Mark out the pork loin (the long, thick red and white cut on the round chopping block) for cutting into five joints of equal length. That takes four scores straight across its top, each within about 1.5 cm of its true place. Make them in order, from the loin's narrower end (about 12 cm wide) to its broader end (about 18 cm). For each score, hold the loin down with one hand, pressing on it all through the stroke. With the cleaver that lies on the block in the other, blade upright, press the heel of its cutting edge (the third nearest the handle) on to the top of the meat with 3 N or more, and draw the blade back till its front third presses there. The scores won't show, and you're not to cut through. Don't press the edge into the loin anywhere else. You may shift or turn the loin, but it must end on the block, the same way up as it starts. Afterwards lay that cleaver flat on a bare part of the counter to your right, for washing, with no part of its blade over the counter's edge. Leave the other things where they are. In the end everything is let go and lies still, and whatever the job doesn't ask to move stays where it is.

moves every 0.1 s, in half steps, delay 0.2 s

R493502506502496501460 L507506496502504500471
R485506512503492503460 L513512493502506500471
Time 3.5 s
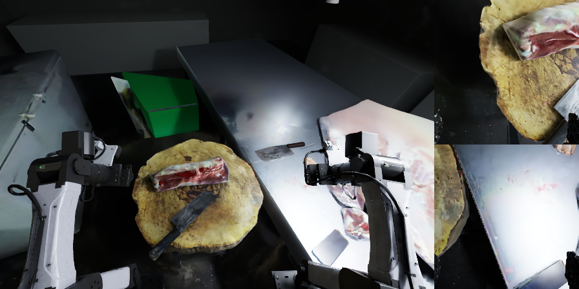C548 R592631337501588548600499500094 L415632336499588548600500501094

R463514532508482506460 L531530484506514500485
R442518550513472509460 L550536477513524501500
R447512544513474509460 L543518481515522500500
R443508552515470511476 L544514487520524499500
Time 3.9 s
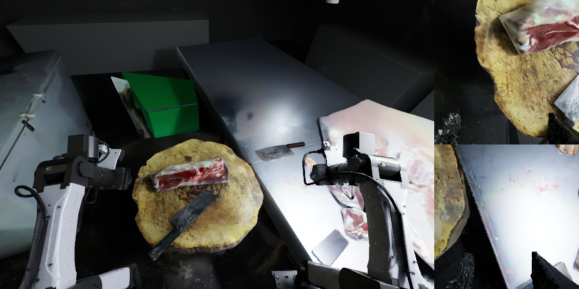C548 R590634339498588548600500505025 L418639333502589545600499497066

R438508557518468512494 L549522492522526498500
R429514561518464514500 L560538483518530497500
R424518565519462516500 L563536482520532497500
R422514567520460515500 L564534486524534496500
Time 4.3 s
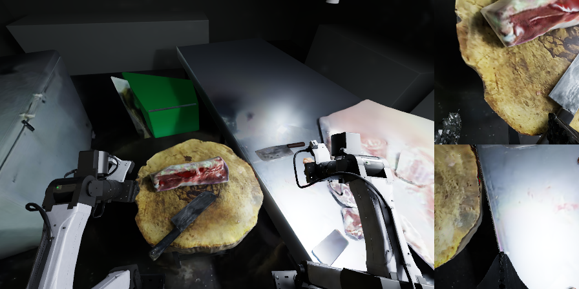C548 R582637346488585551598503518000 L425646328507587548599500486066

R424510567520460515500 L563534486522532497500
R422510567520460515500 L563534486522532497500
R420510566521460517500 L565532488524532496500
R421510561521460517500 L561534487522530497500
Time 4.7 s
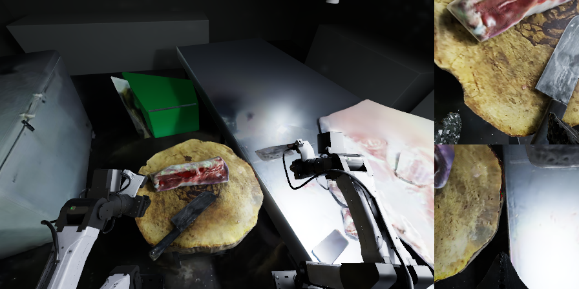C548 R573642355474581553594507534000 L434655324516585551596500470066

R419510562521458517500 L562534484521530495500
R417508562523458517500 L563536486521530495500
R418508560521458517500 L559534487521528495500
R416510559521458517500 L559536487521526495500
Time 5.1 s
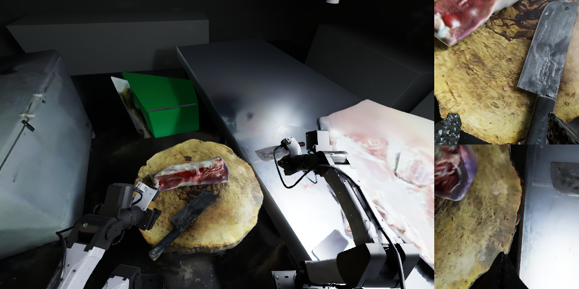C548 R563646364461575553586510550000 L444664318525582552589502454066

R414508561521456517500 L557534490521524495500
R417504556521458517500 L551532491519520495500
R415500557523458519500 L541532498519514493500
R414488561528456520500 L532532502519508493500
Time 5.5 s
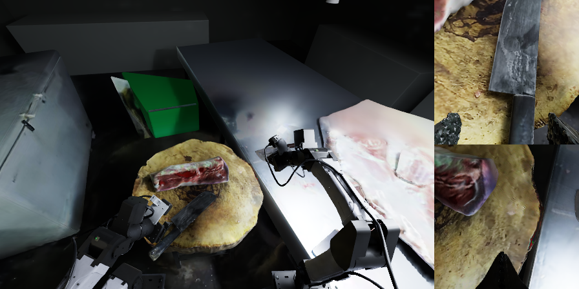C548 R553653372448571547576513564000 L454673313536579549579503438066

R416478561530458519500 L526530504517506494500
R414476561530456519500 L518528508515502494500
R414480559528456520500 L509526512515498492500
R417482556526458520500 L505526513513496493500
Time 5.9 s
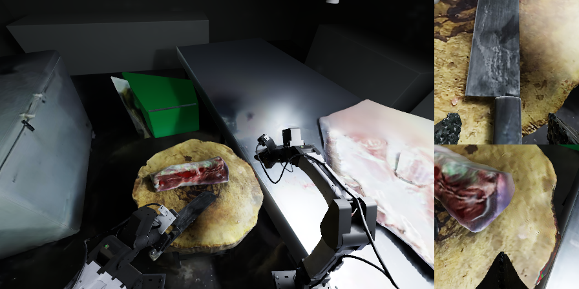C548 R544657380436565542563513576000 L458681310540577549574505432066

R416488552524456521500 L503522512511496493500
R417488548524456521500 L503516514511496493500
R421486545523458519500 L503512514511496493500
R439482526519466516500 L503504514511496495500
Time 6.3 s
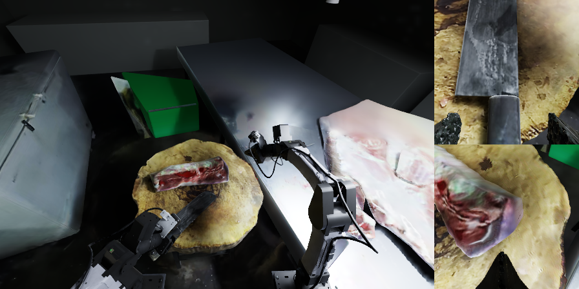C548 R534660390426557535549510587000 L458688310540577550573505432066

R445482518516470514500 L503498514511496495500
R450482515514472515500 L504492516511496493500
R451486517512474514500 L503494512509496494500
R453494512507476513500 L503496512507496496500
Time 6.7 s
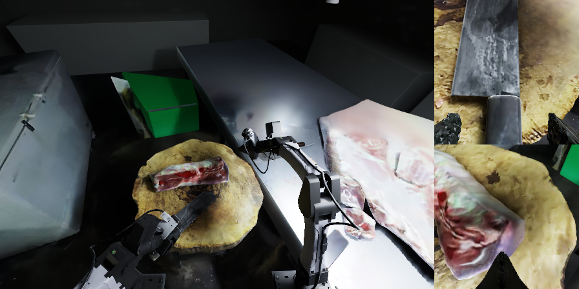C548 R527661396420551530538505592000 L458690310541576551574506433066

R460496504505478511500 L502494510507498496500
R465494499503480512500 L502496510507496496500
R471492493501482510500 L502496510507496496500
R471494493498482509500 L501494510507496496500
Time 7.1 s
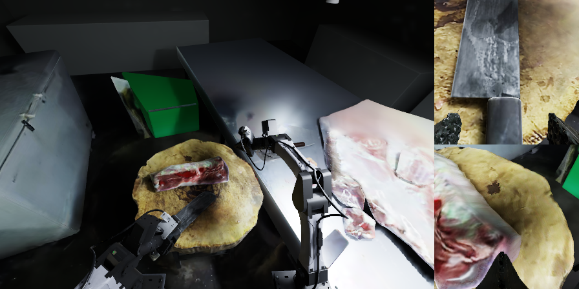C548 R523661400417548527532501595000 L458690310541575551574506433066

R469496493498482509500 L502492510507496496500
R467500492496482509500 L502490510507496496500
R470504487496484507500 L502492510507496496500
R476502486494486508500 L502492510507496494500
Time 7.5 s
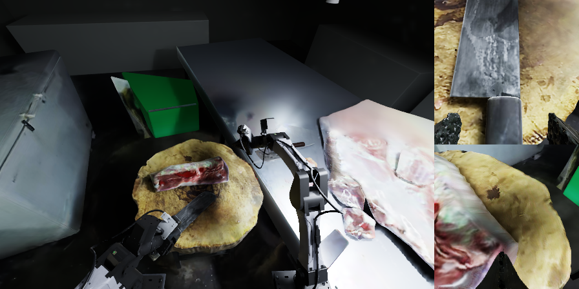C548 R522661402415546526529499596000 L458691310541575551574506433066

R480498485494488508500 L502492510507496494500
R481494484494488508500 L502490510507496494500
R481494484496490507500 L502490510507496494500
R481496484496490507500 L502490510507496496500
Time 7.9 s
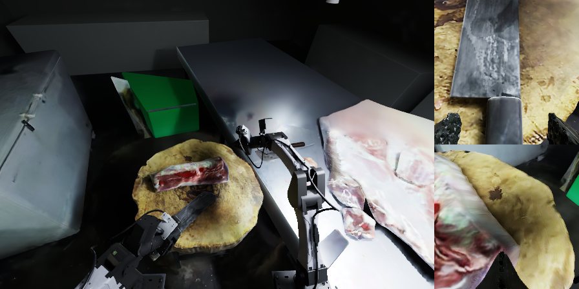C548 R521662402414546524526499596000 L458691310541575552574506433066

R483498484493490506500 L502490508507498496500
R484498486493490506500 L502490510505496495500
R483498484493490506500 L502490510505496495500
R482498486496490507500 L502492508505498497500
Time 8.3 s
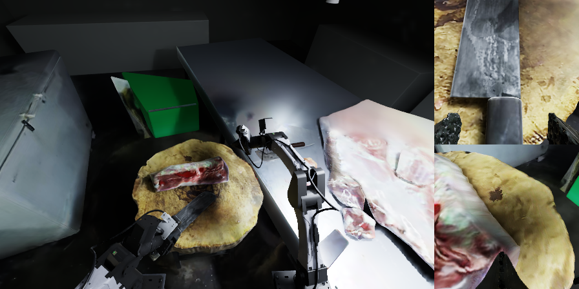C548 R521661402414546524526499597000 L458691310541575552574506433066

R484498486496490507500 L502492508505498497500
R484498486494490508500 L502492508505498497500
R482498486496490507500 L502492508505498497500
R484498486495490505500 L502492508505498497500
R484500486495492505500 L502492508505498497500
R484500486493492506500 L502492508505498497500
R484500486493492506500 L502492508505498497500
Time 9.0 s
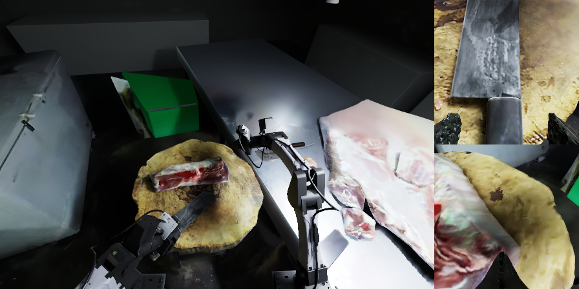C548 R521661402414546524526499597000 L458691310541575552574507433066

R484500486493492506500 L501496504
R484500486493492506500
R484498486493492506500
R484498486493492506500
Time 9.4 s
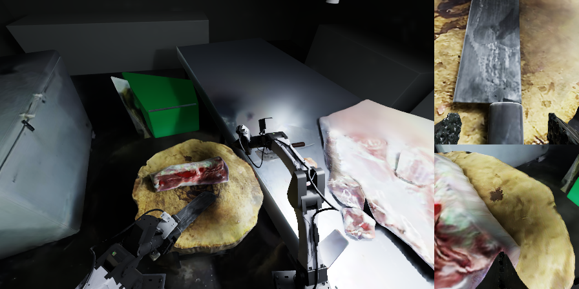C548 R521661402414546524526499597000 L458690311542573554574507433066

R484500487495492505500
R487500489495492505500
R487500489495492505500
R487500491495494505500
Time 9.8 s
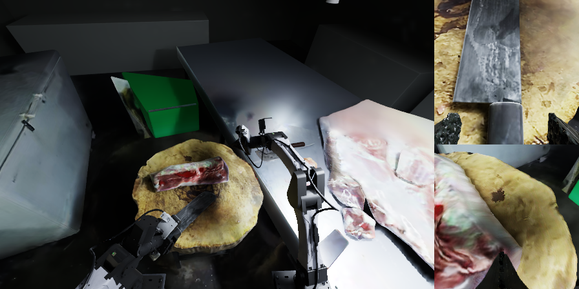C548 R520661401414545523525499597000 L458690311542573554574507433066

R487498491495494505500
R487498491497494505500
R487498491497494505500
R487498491497494505500 L498506500
R489498490497494505500 L498512499501500504500
R487498491497494505500 L497514497
R487498491495494505500 L496514499499500504500
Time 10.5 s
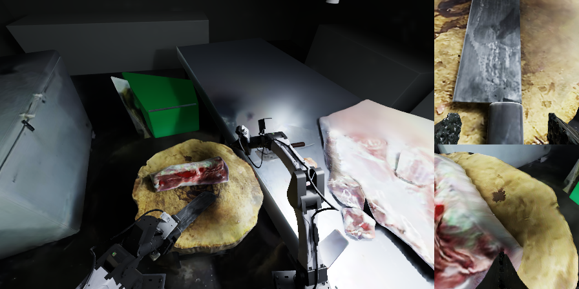C548 R520661401414545522525500597000 L458691311541573554574507434066

R489498490495494505500 L498512499499500504500
R489498490497494505500 L498514499
R489498490497494505500 L495518497498500507500
R489498490495494505500 L495522495498500507500
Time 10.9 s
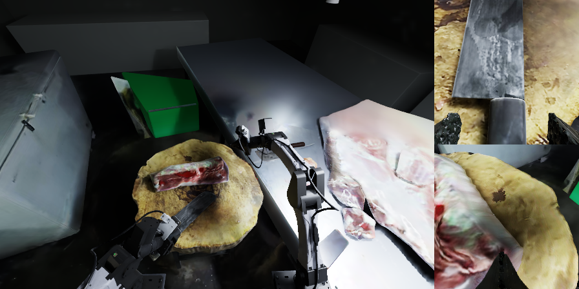C548 R520661401414545522525500597000 L457692311540574554575508434066

R487498491497494505500 L497520495496500507500
R487498491497494505500 L497520495496500507500
R489498490497494505500 L497518497496500507500
R489498490497494505500 L495522495496500507500
